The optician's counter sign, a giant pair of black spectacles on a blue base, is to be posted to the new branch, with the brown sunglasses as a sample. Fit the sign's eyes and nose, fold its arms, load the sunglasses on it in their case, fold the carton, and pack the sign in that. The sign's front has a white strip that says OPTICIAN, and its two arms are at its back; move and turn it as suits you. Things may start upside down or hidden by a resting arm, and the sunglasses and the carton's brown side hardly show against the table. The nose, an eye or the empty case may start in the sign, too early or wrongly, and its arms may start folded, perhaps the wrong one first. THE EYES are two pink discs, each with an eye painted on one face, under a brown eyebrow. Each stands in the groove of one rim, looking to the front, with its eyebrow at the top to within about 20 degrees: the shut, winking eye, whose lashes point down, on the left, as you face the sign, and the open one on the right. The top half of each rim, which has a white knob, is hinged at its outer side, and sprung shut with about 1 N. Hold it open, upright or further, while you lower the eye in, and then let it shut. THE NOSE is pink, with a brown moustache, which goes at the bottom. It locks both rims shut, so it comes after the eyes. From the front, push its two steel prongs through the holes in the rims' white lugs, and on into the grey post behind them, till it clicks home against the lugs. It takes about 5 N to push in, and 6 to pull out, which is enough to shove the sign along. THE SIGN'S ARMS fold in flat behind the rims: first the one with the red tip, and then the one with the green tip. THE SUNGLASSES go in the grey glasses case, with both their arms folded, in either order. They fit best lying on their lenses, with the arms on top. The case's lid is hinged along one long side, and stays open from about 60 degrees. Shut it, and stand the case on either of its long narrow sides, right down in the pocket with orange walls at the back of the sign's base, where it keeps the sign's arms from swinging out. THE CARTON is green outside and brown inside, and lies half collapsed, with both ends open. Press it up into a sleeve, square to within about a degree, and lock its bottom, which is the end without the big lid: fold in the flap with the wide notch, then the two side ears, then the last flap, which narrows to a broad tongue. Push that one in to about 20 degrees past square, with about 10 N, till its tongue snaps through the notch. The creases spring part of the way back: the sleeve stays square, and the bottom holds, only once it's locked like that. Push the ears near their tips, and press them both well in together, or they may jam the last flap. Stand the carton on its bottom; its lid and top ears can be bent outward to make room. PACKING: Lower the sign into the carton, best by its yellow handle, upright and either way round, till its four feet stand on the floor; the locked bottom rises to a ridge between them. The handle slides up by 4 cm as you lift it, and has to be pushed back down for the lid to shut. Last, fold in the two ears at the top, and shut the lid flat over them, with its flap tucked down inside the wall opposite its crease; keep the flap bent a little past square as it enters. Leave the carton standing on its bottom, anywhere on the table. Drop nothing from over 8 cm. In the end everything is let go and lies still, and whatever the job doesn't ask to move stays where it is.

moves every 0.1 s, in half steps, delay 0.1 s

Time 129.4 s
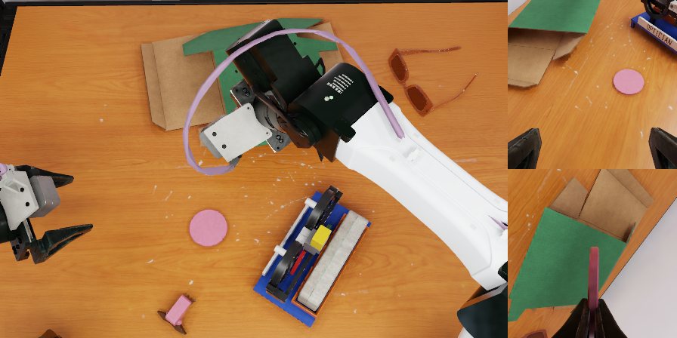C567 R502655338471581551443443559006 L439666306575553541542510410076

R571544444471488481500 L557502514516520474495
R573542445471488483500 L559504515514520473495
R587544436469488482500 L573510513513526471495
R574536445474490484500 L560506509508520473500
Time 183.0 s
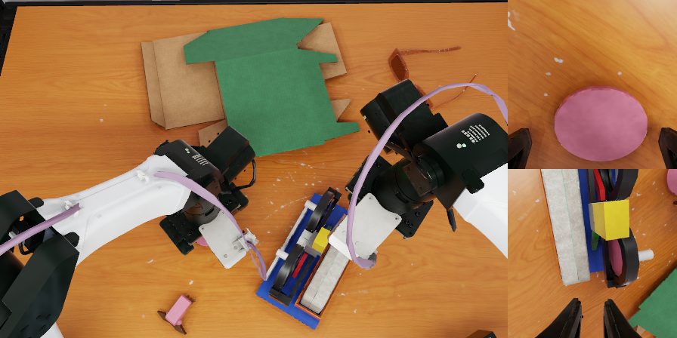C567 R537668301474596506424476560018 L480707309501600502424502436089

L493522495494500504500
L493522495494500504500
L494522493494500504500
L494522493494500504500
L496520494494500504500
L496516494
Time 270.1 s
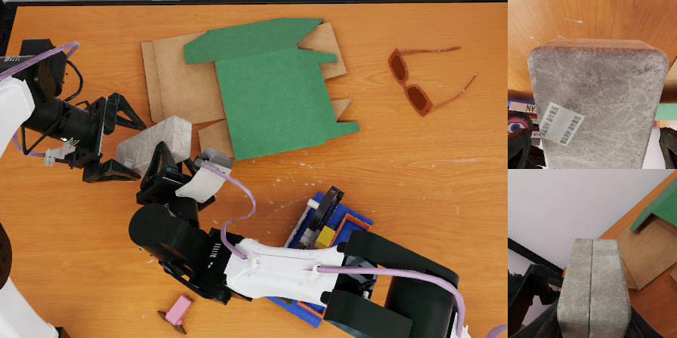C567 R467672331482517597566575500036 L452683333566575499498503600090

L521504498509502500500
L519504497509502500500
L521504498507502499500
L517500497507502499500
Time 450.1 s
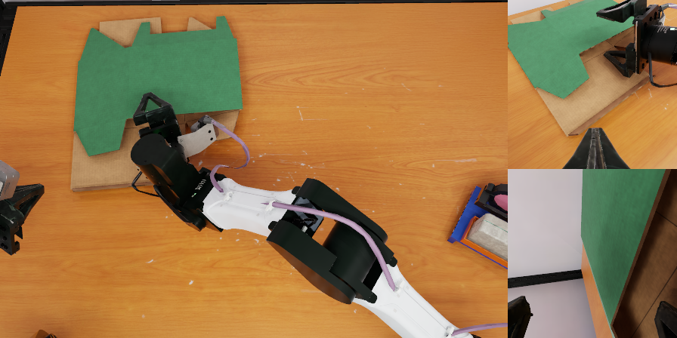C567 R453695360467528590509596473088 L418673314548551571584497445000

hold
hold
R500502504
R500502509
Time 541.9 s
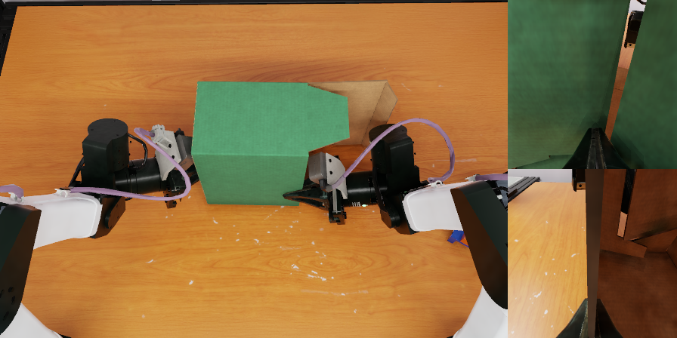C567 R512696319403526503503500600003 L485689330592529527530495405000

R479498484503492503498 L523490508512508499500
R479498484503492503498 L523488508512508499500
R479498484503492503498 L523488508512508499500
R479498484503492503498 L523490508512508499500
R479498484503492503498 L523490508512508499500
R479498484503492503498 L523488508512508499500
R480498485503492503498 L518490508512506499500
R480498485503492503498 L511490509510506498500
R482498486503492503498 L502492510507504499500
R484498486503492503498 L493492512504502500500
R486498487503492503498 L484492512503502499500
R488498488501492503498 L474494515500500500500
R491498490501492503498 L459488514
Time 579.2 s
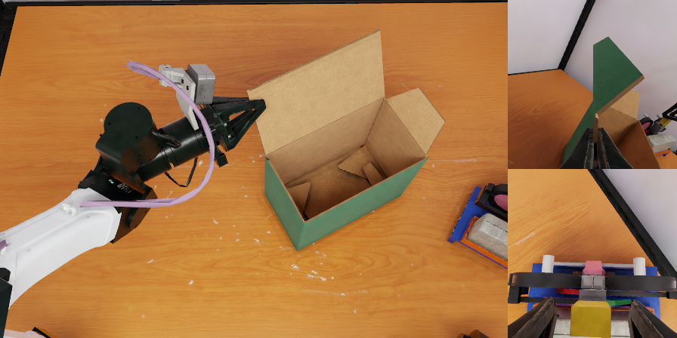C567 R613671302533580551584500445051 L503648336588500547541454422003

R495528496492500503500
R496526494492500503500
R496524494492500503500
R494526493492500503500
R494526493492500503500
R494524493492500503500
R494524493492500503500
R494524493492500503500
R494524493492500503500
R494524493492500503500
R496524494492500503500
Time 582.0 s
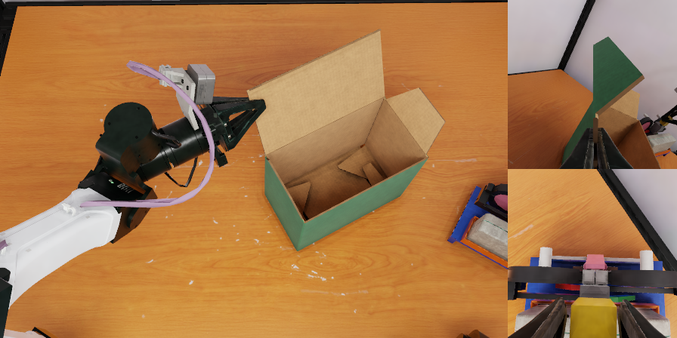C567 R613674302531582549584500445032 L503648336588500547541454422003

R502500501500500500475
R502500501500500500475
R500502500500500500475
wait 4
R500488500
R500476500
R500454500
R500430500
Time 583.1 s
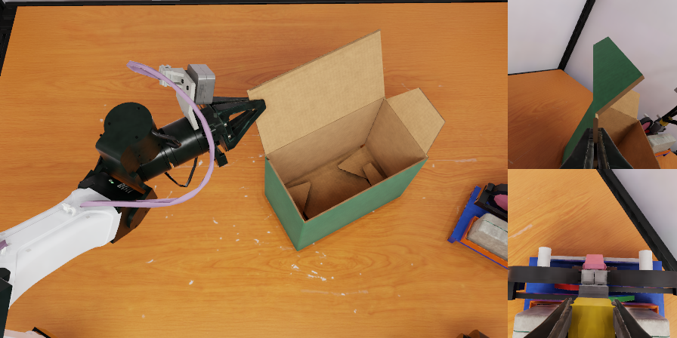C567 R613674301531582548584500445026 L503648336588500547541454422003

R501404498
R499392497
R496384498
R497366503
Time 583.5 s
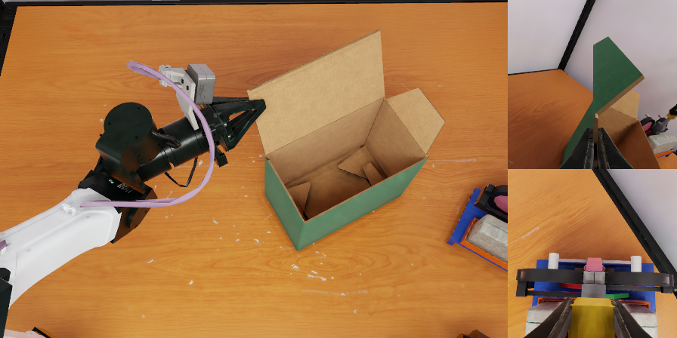C567 R612665300529584545584500445026 L503648336588500547541454422003

R495344511513494490490
R491338516519490487490
R476346514521484487490
R465356511518478488490
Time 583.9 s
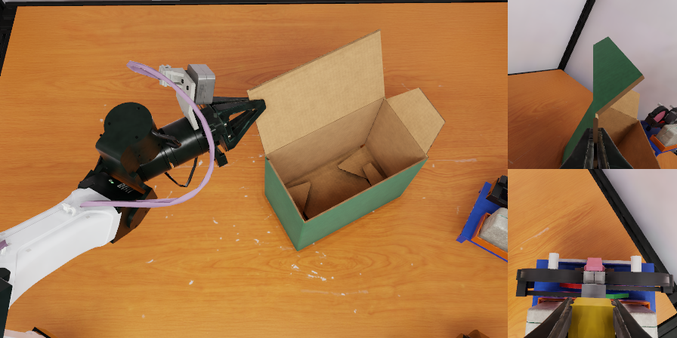C567 R611649300528585545585500447026 L503648336588500547541454422003

R454366506517474490490
R447370505520470489490
R435384504527464488490
R425396502533460489490
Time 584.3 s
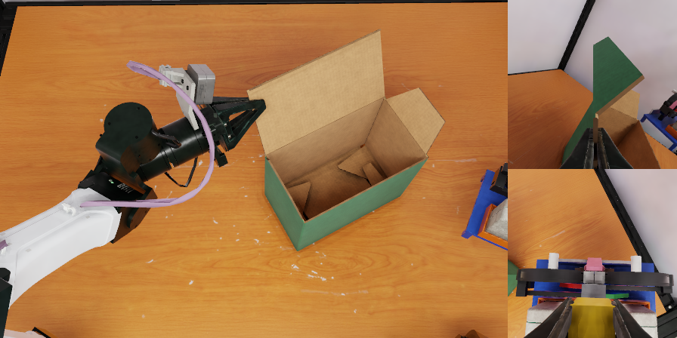C567 R605633299526583549590498456026 L503648336588500547541454422003

R415408500538454488490
R408406496545452487490
R430410500542462488490
R430408504547462488490
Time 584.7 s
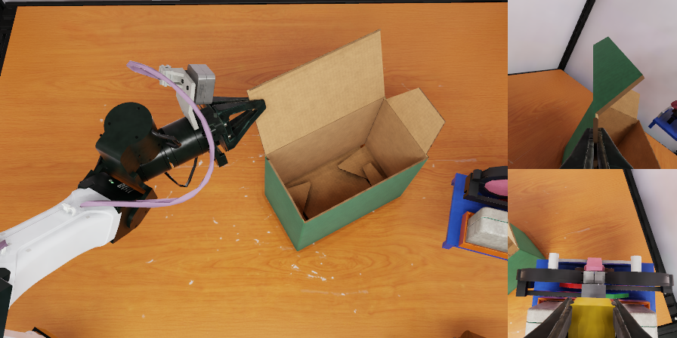C567 R593628296516580557597499475026 L503648336588500547541454422003

R428408510549462489490
R444416517544468489490
R436416516544466493490
R437418518543470497490
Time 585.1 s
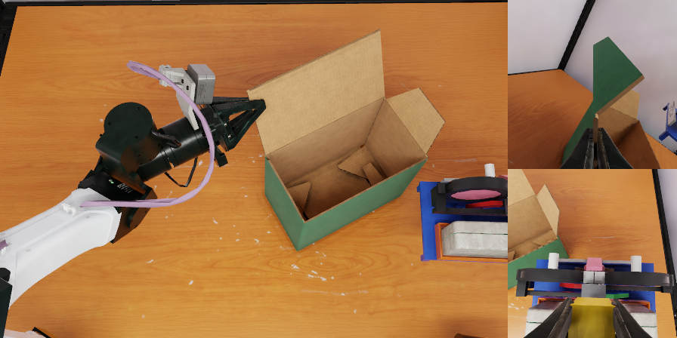C567 R582625294504576565600498496026 L503648336588500547541454422003

R426424524538464499490
R413428525534460506490
R416430526530466511490
R424432528528470510490
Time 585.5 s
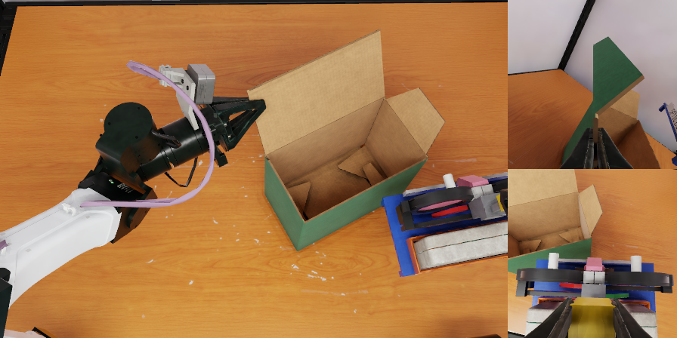C567 R571624293492575566599496517026 L503648336588500547541454422003

R443430530527480512490
R452428529528486515490
R457428529528488515490
R455426524530486516490
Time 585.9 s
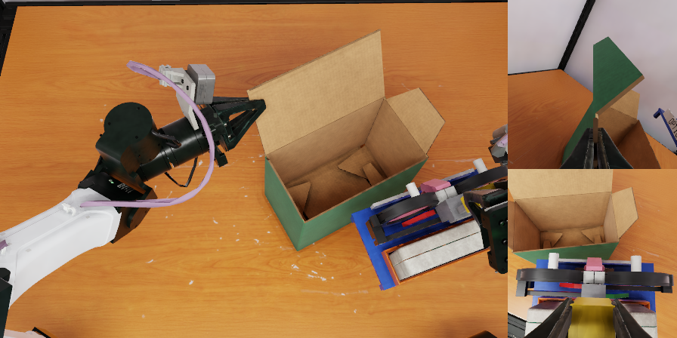C567 R561626293481577561594496534026 L503648336588500547541454422003

R455426524531486518490
R461426524529490519490
R469426526530494520490
R468426527530494520490
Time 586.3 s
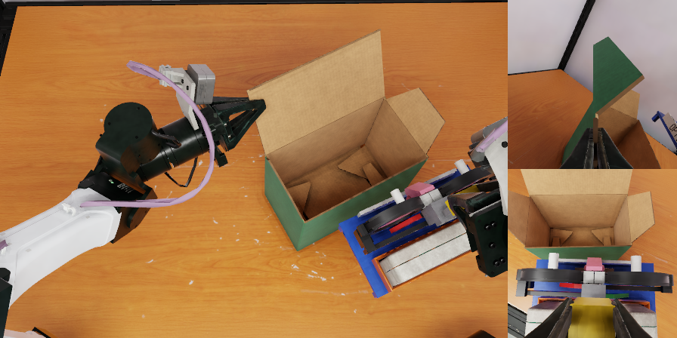C567 R557626292477578559591496541026 L503648336588500547541454422003

R466426527530492522490
R462426527530490522490
R457426527528490521490
R459424528530490520490
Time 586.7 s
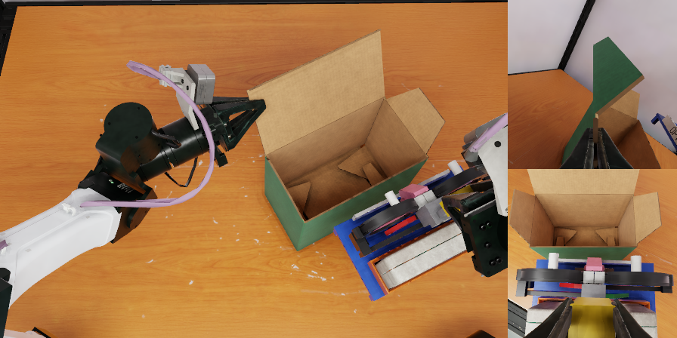C567 R555626292475578557590498543026 L503648336588500547541454422003

R464422528530492520490
R474422528532496521490
R479420528532498523490
R477422527532498523490
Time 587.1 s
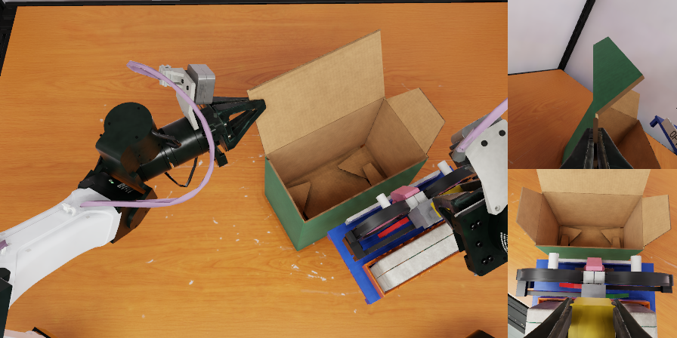C567 R553626292473579555589498546026 L503648336588500547541454422003

R479422528532500521490
R479422528532500521490
R481422529532500521490
R481422529532500521490
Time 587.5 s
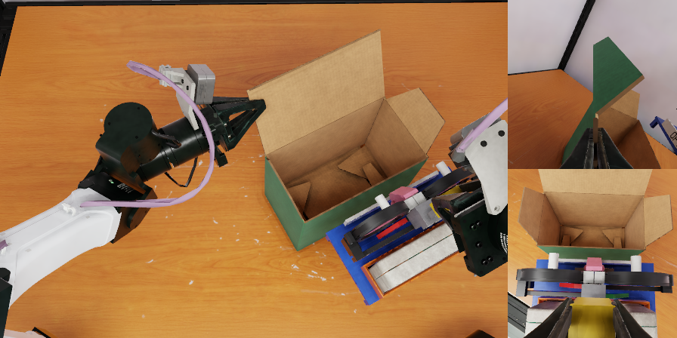C567 R553626292473579555588498547026 L503648336588500547541454422003

R481422529532500521490
R481422529532500521490
R481422529532500521490
R481424529532500521490
R482438527527500518490
R483456523520500513490
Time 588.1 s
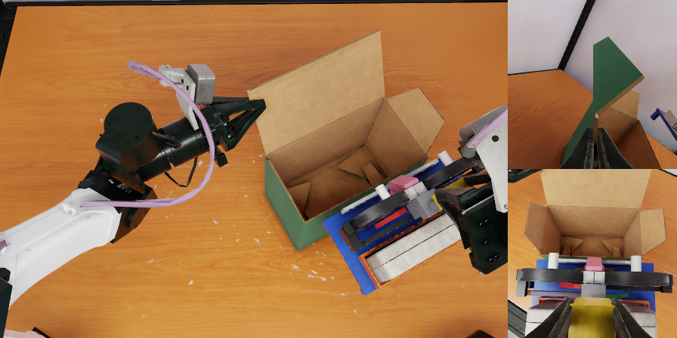C567 R552622293470574560588498547026 L503648336588500547541454422003

R487468518515500511490
R489470515513500510490
R489470515513500510490
R489470515513500510490
R489472515514500508490
R489472515514500508490
R489472515514500508490
R489472515513500510490
R489472515513500510490
R489472515513500510490
R489472515513500510490
R481472529513500510490
R474470543512500507490
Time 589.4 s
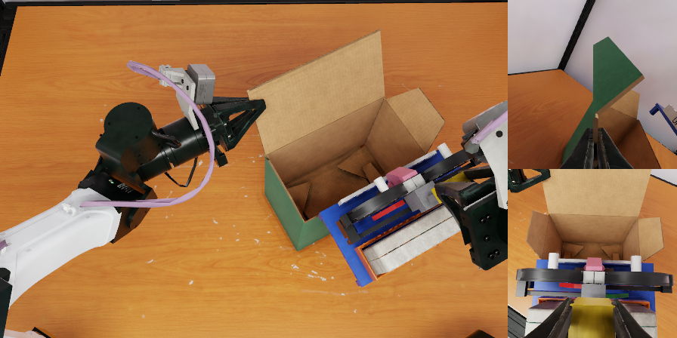C567 R552620294469573561588499547026 L503648336588500547541454422003

R461470568512500507490
R450470587510500507490
R458470575511500509490
R455468576511500509490
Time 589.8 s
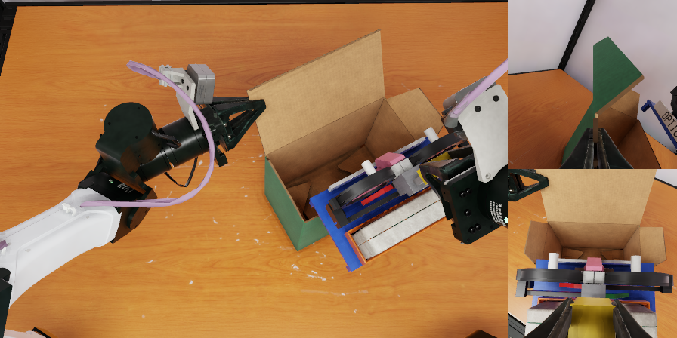C567 R548620301469574560588499547026 L503648336588500547541454422003

R455466576513500510490
R467466560512500507490
R461470568512500507490
R465470565510500507490
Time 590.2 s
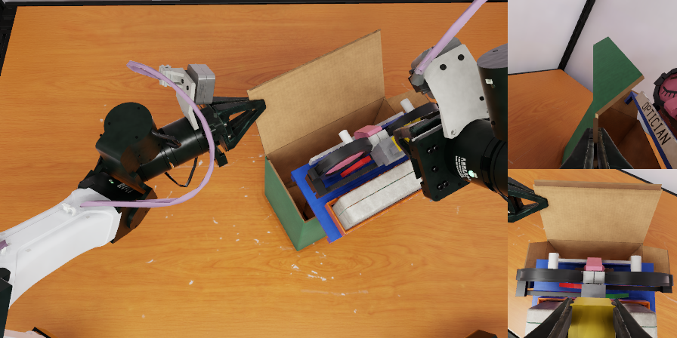C567 R542620311469574559588499547026 L503648336588500547541454422003

R467468560510500507490
R468472558508500506490
R474478548507500505490
R479480539507500505490
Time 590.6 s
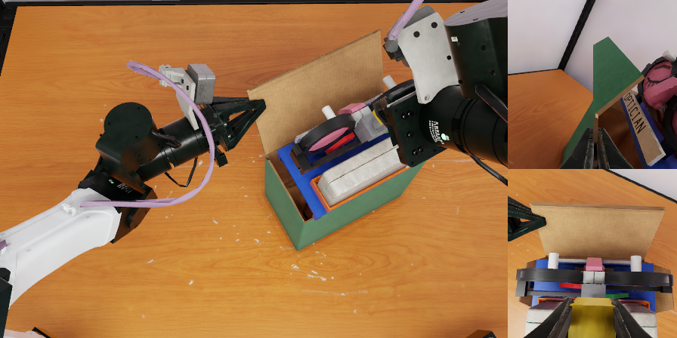C567 R538619318469575559588499547026 L503648336588500547541454422003

R484482530507500505490
R489486524503500503490
R491488520501500503490
R492492518500502500490
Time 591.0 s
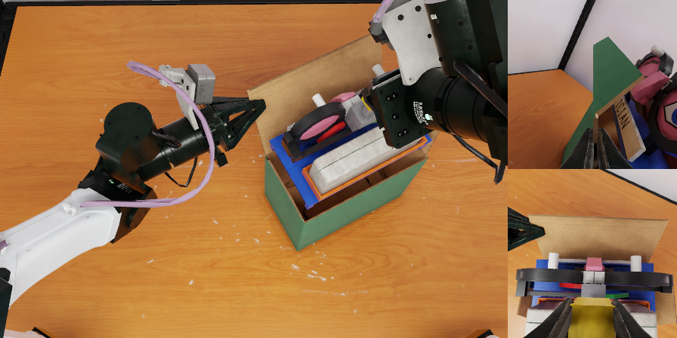C567 R535619323469576558588499548026 L503648336588500547541454422003

R494496513498500499490
R498502505495500498490
R498502504493500497490
hold
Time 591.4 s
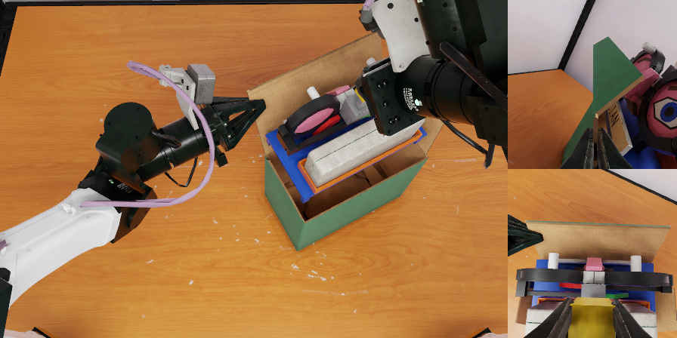C567 R534620326470577556588500547026 L503648336588500547541454422003

hold
R504496495
R505494493
R504492495
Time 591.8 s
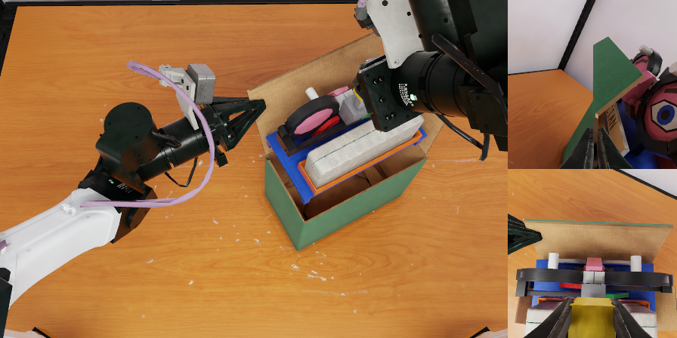C567 R533621327471579554588500547026 L503648336588500547541454422003

R504492495
R503492497
R503492497
R503492497
R503492497
R503492497
R503492497
R503492497
R503492497
R503492497
R503492497
R502492496
R502492496
R502492496
R502492496
R502492496
R502492496
R502492496
R500492496
R500492496
R502494496
R502496496
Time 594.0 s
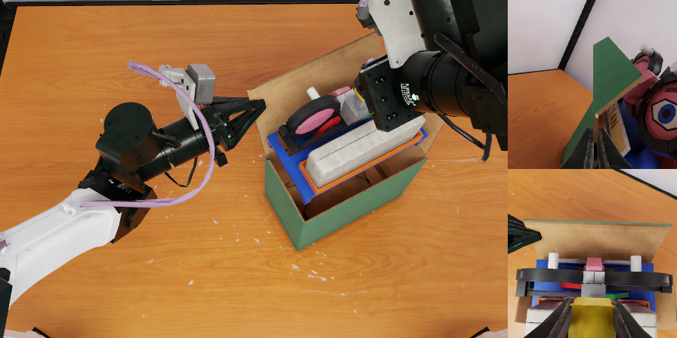C567 R533620326471579554588500547026 L503648336588500547541454422003

R502496496
R502496496
R502496496
R502498496
R502500496500500500490
R502506496496500498490
R502514496495500498490
R502518496491500496490
R502522496489500495490
R501524498489500495490
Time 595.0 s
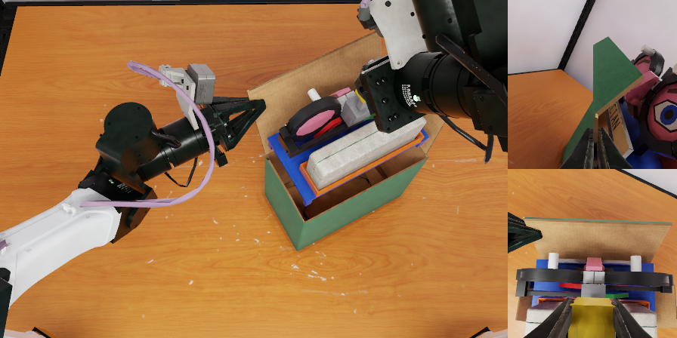C567 R534620326471579554588500547026 L503648336588500547541454422003

R500526500490500493490
R497524503492500494490
R496522505493500495490
R496522505493500497490
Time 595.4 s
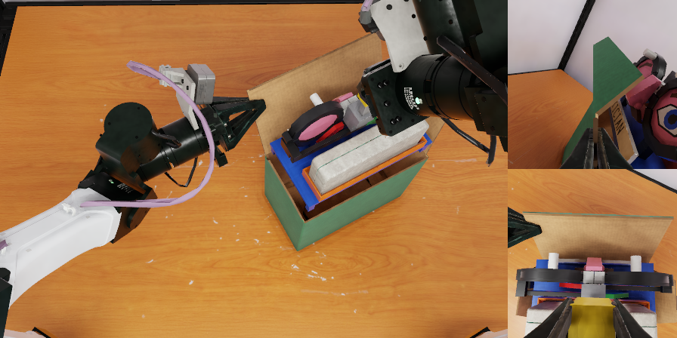C567 R534621325472580552588500547026 L503648336588500547541454422003

R496522505493500497490
R496522505493500497490
R496522505493500495490
R496522505493500495490
R496522505493500497490
R496522505493500497490
R496522505493500497490
R496522505493500495490
R496522505493500495490
R496522505493500495490
R496522505493500497490
R496522505493500497490
R498520505493500497490
R496522505493500497490
R496520505493500495490
R496520505493500495490
R496520505493500497490
R498520505493500497490
R497520507493500497490
R495520507493500497490
R495520507493500497490
R495520507493500495490
R495520507493500495490
R495520507493500497490
R497520507493500497490
R497524507493500497490
R495528507493500497490
R495538507493500497490
R494548508493500497490
R494552508495500498490
R496542505
R497530503
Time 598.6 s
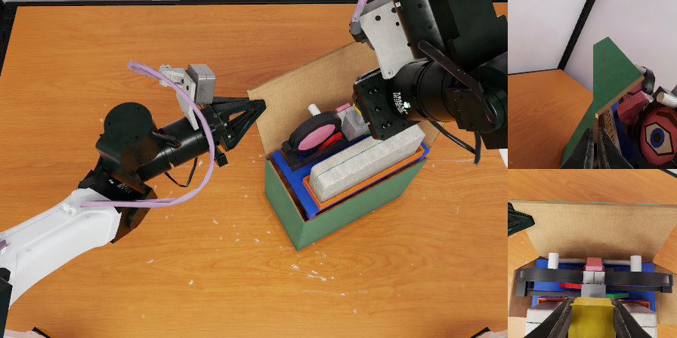C567 R534627326474583549588500547026 L503648336589500546541454422003

R499524502
R498518504
R496520505
R496522505
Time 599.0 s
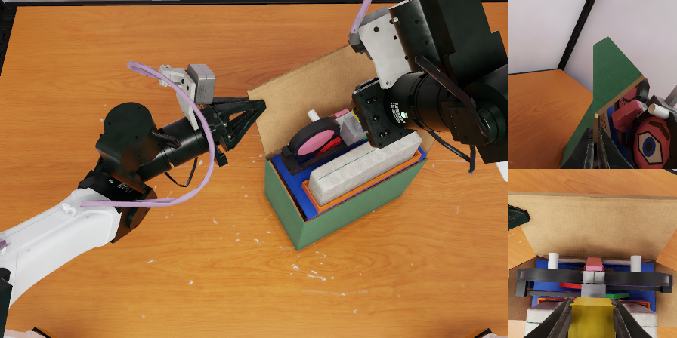C567 R534631325474583549588500547026 L504648336589500546541454422003

R497526503
R499522502
R499518502
R499516502
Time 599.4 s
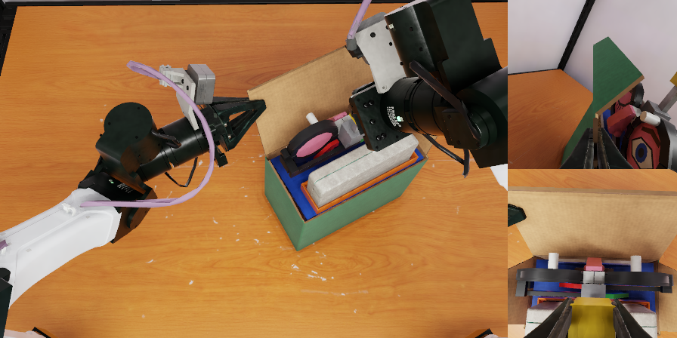C567 R534633326474583549588500547026 L504648336589500546541454422003

R499514502
R500512500
R500510500
R500508500
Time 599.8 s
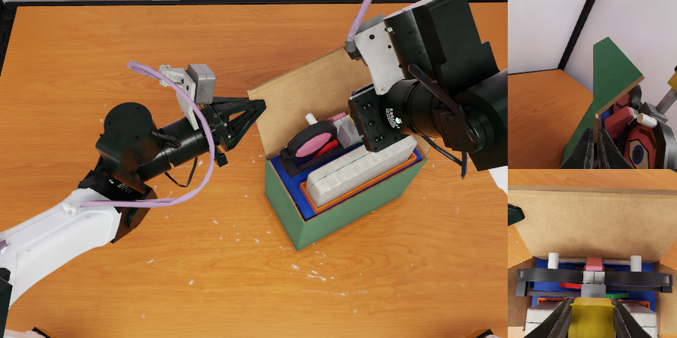C567 R534634326473582550588500547026 L504648336589500546541454422003

R500508500
R500506500
R500506500
R500506500
R501506498
R501506498
R501506498
R501506498
R501506498
R501506498
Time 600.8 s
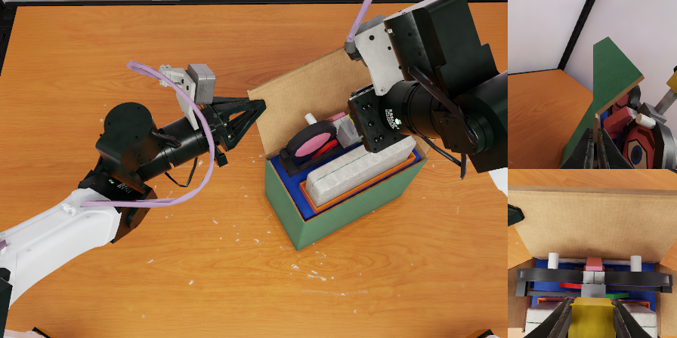C567 R534635326473582550588500547026 L504648336589500546541454422003

R500504500
hold
hold
hold
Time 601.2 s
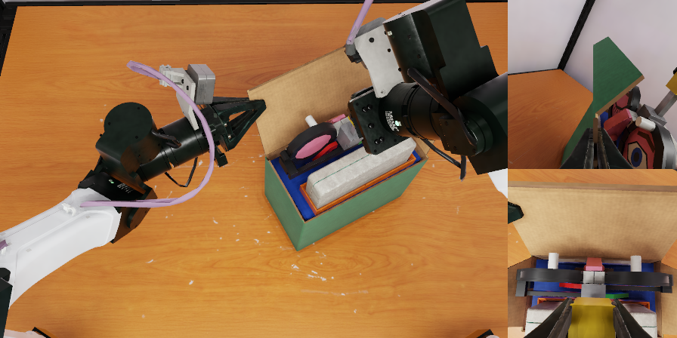C567 R534635326473582550588500547026 L504648336589500546541454422003

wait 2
R500512500
R500522500
R499540502
R499550502
R498560505
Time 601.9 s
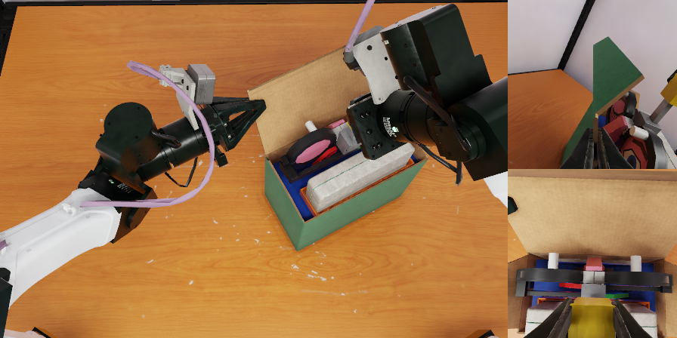C567 R534640325473583549588500547026 L504648336589500546541454422003

R496566505
R495572507
R495576507
R495570507
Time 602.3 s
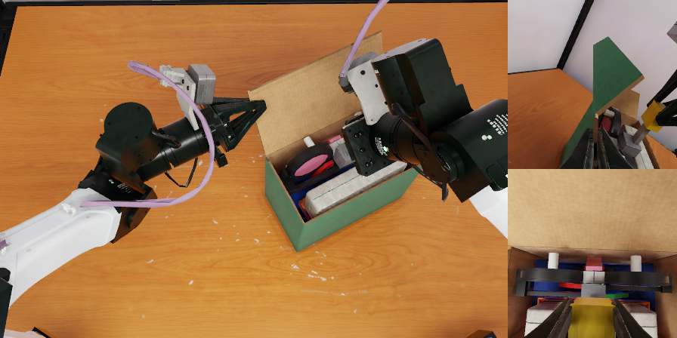C567 R534650325474583549588501547026 L504648336589500546541453421003

R494564508
R494550508
R494542508
R494536508
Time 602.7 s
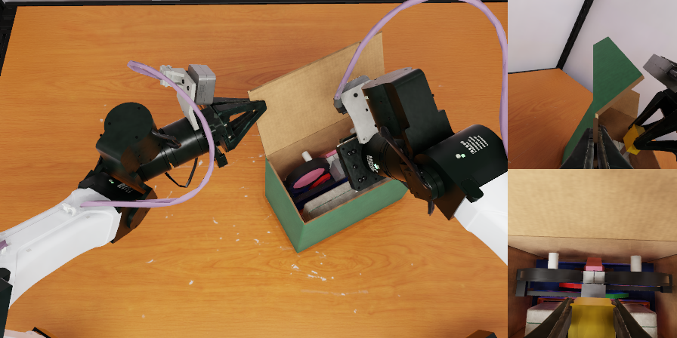C567 R534663325474584548589501546026 L504648336589500546540453421003

R494534508506498501490
R495542507
R497552503
R496552505
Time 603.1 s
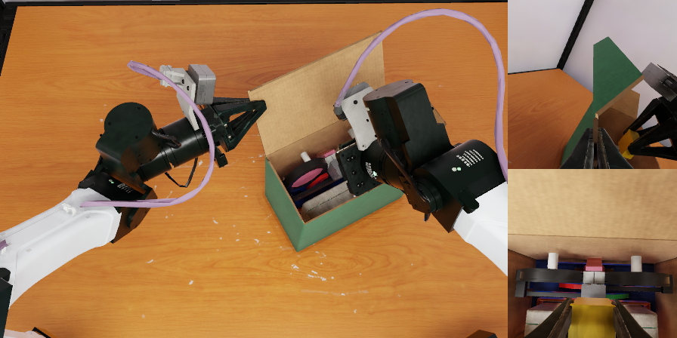C567 R534666325472581552588500547026 L504648336589500546541453421003

R496552505495500496490
R496548505495500496490
R494548504495500498490
R497548503495500498490
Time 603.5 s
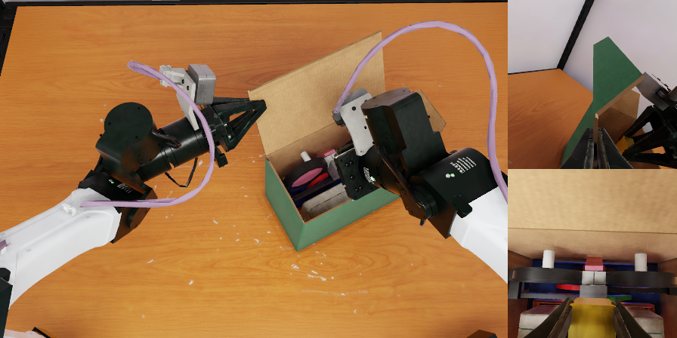C567 R534670326472580553589500547026 L504648336589500546541453421003

R497542503493500497490
R497544503493498495490
R495544502493498495490
R495546502493498495490
